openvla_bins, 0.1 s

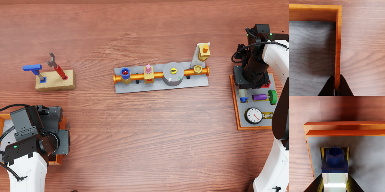R 335 -29 920, 3 43 90, 100 -3 -2, 22. L -257 129 821, 0 3 100, 100 -2 0, 4. Camera 896, -2 -35 -94

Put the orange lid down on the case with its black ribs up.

128 128 128 128 128 128 97 137 123 123 118 135 120 0
